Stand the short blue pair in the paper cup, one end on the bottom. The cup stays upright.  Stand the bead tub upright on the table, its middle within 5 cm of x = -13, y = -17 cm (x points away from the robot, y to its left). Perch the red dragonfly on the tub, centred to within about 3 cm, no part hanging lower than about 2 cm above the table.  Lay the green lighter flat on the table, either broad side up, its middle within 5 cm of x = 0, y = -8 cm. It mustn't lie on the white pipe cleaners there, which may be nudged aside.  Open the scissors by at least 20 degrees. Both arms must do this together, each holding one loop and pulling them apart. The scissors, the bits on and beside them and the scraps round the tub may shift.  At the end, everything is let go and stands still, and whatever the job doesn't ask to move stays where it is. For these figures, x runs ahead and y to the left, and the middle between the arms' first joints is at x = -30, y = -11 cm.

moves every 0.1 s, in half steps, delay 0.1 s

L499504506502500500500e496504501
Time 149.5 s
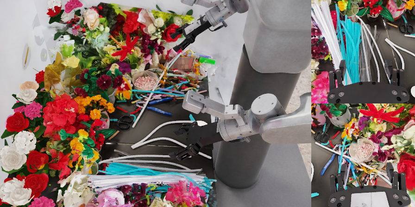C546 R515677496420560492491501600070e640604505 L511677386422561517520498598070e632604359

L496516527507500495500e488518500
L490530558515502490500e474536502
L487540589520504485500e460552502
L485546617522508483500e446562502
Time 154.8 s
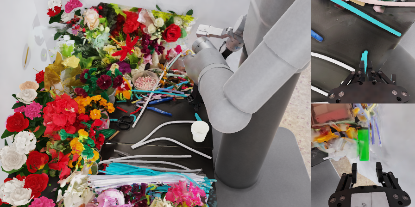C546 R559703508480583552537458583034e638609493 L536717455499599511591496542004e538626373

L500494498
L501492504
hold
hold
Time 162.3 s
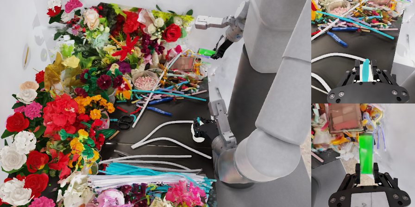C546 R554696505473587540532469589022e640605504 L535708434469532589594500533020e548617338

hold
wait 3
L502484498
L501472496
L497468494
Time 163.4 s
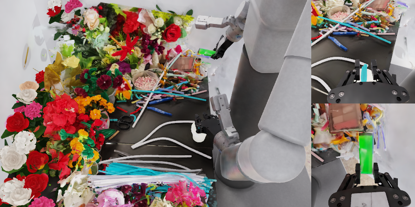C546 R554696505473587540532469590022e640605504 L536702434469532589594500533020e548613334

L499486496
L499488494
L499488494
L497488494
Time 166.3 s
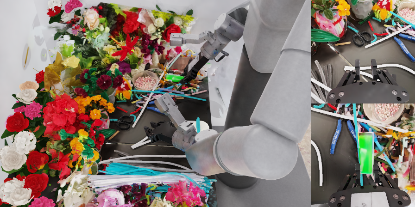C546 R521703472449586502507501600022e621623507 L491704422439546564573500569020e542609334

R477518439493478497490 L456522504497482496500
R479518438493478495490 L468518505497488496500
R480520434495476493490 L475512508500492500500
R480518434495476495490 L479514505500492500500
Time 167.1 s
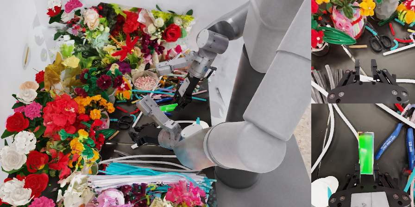C546 R515711445461590479474511596022e602632506 L481709423432549555563500578020e541614341

R492534443495474495490 L483510507500496500500
R501544464497478496490 L481510507
R506544483498484498490 L485512508500496498500
R510540497500490498490 L492508503
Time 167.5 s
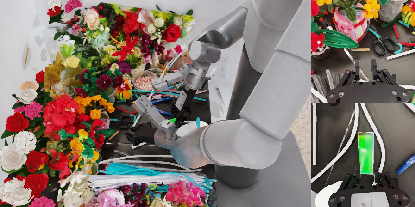C546 R516719436468589469460516590022e594635505 L477711424431549553561500579020e540615343

R502532502 L499504504
R498516500
R498506500
R496500499500500502514
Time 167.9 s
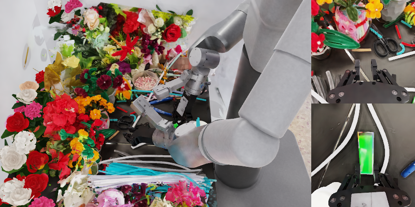C546 R517723437468590469458516589022e593635506 L476711424431550553561500579020e540616344

R496500499500500502508
R498500500500500500505
hold
hold
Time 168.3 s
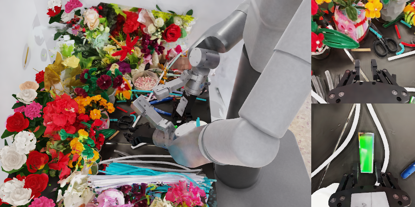C546 R516723437468590469458515589030e593635506 L477712425431550553561500579020e540616344

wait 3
R494476501
R490458503
R490460501498502502500
R491474509500506500500
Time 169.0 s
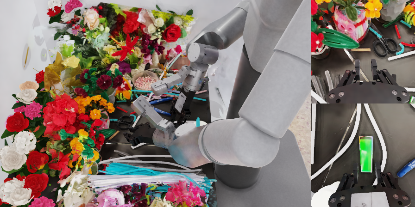C546 R514717437467589469458515590030e593635506 L477712425431550553561500579020e540616344

R492478513500508500500
R489478510498506500500
R495484507500504500500
R493486507500504500500
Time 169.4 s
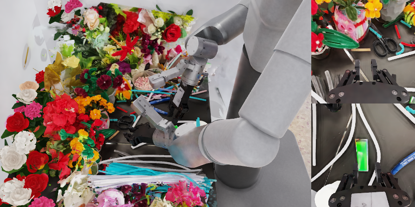C546 R512713439466590471462515591030e594635506 L477712425431550553561500579020e540616344

R497488505500504500500
R495490505
R496490503498504500500
R497490505
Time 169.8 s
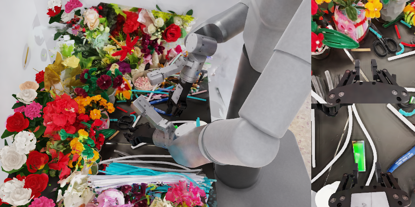C546 R511711440465589472465515592030e595634506 L477712425431550553561500579020e540616344

R499492504
R500496502
R500498502
hold
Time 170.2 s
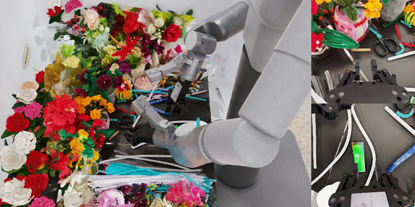C546 R511710441465589471465516592030e595634506 L477712425431550553561500579020e540616344

hold
hold
R493502505500504502500e501500496
R471508512501508508500e501502490
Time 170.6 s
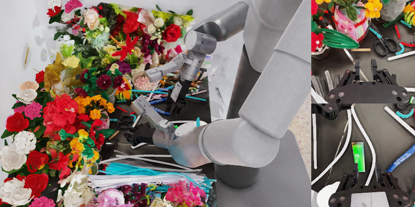C546 R510710441464589472466516593030e595635505 L477712425431550553561500579020e540616344

R446514520500512516500e500504484
R427518529499516524500e497504480
R417518538500516528500e497504476
R417518540500514530500e496504472
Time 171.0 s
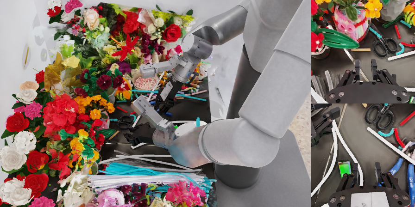C546 R495712447447581476473510596030e595635502 L477712425431550553561500579020e540616344

R423514537501510532500e494504471
R440514529503504532500e496504470
R454512519502498528500e496502472
R469510509501496522500e495502477
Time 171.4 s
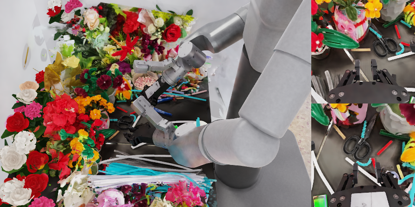C546 R481714453428566478474503596030e594636496 L477712425431550553561500579020e540616344

R481506507502496516500e495502482
R492506501501496510500e498500488
R496504501e499500494
hold
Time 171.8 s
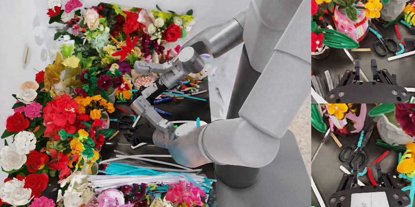C546 R479715453423560477472500596030e594636494 L477712425431550553561500579020e540616344

hold
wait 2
R491504495500500500491 L494504517500504500500
R485508494500502500491 L487510536500508500500
R479510493500502500494 L482512543500508500500
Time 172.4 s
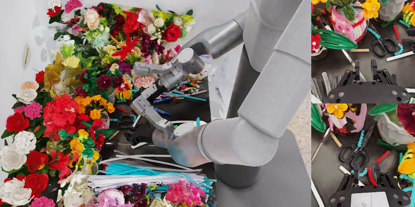C546 R477716453423560478472500596022e591637493 L476713429434550556564499577020e539617348

R479512495e467504513 L478512542500508502500
R479512495e464504519 L477514536498506502500
R481512495 L476512530498504500500
R485512494 L477514524
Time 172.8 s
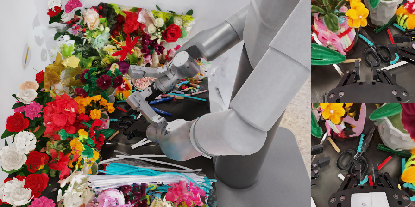C546 R473719452423560478473500596022e586637494 L472717437436550558567499574020e537620355

R487510496 L474514518
R491510495 L478516515
R495512497e480500513 L486518512
R498512498e480500517 L493518507
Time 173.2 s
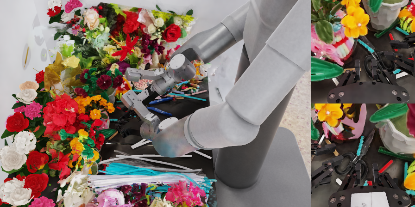C546 R471721451423560478473501596022e582637494 L468720439436550558567500574020e536622361

R498512500 L496516503
R498512500 L498516500
R500512500 L496516501
R500506498 L498510500
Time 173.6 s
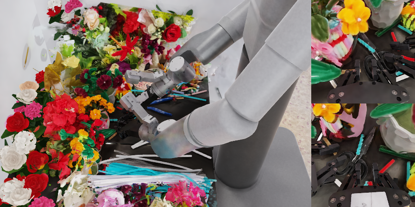C546 R471723451423560478473500596022e580637495 L468723440436550558567500574020e537624364

R499502496500500500478e490500512 L500504500500500500480
R499500496500500500478e492500511 L500500500500500500480
R500502502502498500490 L500500500500500500490
R500502502500500500492 L500500500500500500493
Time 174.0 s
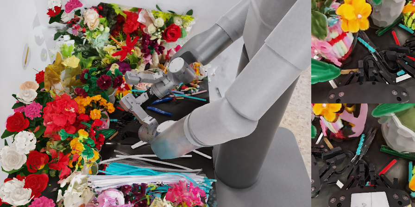C546 R471723451423560478473500596009e579637496 L468723440436550558567500574008e537624366

R500502502500500500492 L500500500500500500493
R500500502500500500492 L500500500500500500493
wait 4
R502500502500496500492 L502500498500504500493
R504500501500494500492 L502500498500508500493
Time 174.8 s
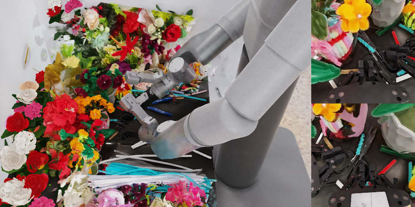C546 R471723451423560477471500596008e579637497 L468723440436550559568500574008e537624365

R504498501500492500492 L501498496500514500493
R506498499500488500492 L501498494500516502493
R506498499500488500492 L501498494500518502493
R506498499500488500492 L501498494498518500493
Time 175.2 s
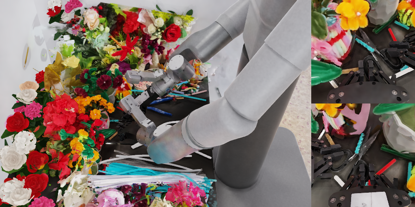C546 R472723451425560472465500594008e579637500 L469723439443549565575499566008e536623365

R506498497500486500492e490496528 L499498494498516500493
R506498499500486500492e490496528 L499498494500516502493
R504498497500490502493 L497498494500514502493
R502498498500494502493 L497498496498510500493
